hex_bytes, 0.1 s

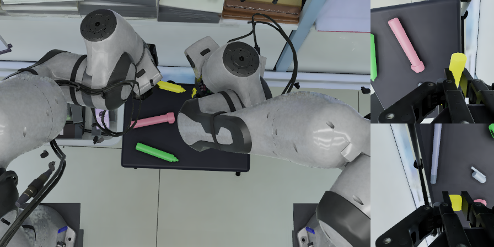R 14 1333 336, -21 98 6, -21 1 -98, 21. L -92 1302 356, 23 97 -4, 19 0 98, 17. Camera 1145, -1 98 19, 100 1 0

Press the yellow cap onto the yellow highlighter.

800800800800800800FEE800800800800800800FF4
